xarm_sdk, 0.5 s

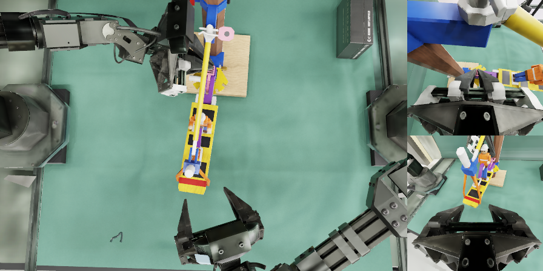R -166 19 164, 80 31 -51, 29 -95 -11, 74. L 95 18 186, -1 -78 -63, -100 1 0, 2. Camera -154 8 795, 17 3 -98, 1 -100 -3
right.set_servo_cartesian([-166.1, 19.2, 163.9, -167.8, -58.5, 6.6])
right.set_gripper_position(841)
left.set_servo_cartesian([95.5, 18.1, 186.2, -179.8, -51.3, -90.7])
left.set_gripper_position(24)

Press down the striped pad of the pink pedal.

right.set_servo_cartesian([-160.3, 38.1, 164.1, -171.2, -52.2, 5.4])
right.set_gripper_position(849)
left.set_servo_cartesian([94.9, 18.7, 187.6, -179.4, -51.5, -91.4])
left.set_gripper_position(18)
